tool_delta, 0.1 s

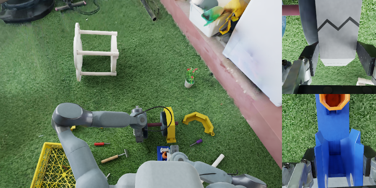R 159 1280 98, -7 100 1, 100 7 -1, 48. L -33 1213 378, -1 96 30, -100 1 -7, 50. Camera 1472, -1 90 43, 100 1 0

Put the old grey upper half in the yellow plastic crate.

R519465511499504495457 L515498490500499501458
